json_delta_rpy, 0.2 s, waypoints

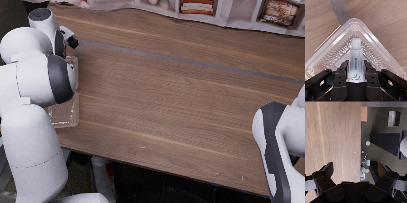R 330 -260 307, -2 0 -100, -100 2 2, 85. L 582 518 31, 0 0 -100, -41 -91 0, 28. Camera -128 -7 1252, 48 11 -87, 23 -97 0

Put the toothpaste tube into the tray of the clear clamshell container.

{"left": {"position": {"x": -0.1, "y": 0.8, "z": 0.1}, "rotation": {"roll": -0.4, "pitch": 0.0, "yaw": 0.0}, "grip": 0.58}}
